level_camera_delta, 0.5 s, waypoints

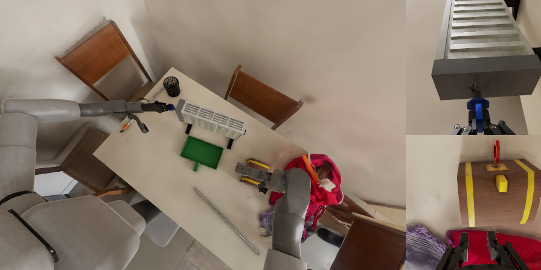R 258 709 -19, 7 100 -1, 37 -1 93, 24. L -168 719 347, 100 1 3, -1 100 -2, 7. Camera 871, 0 96 27, 100 0 0

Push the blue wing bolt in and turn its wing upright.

R500500500500500500499 L507497502502501499493
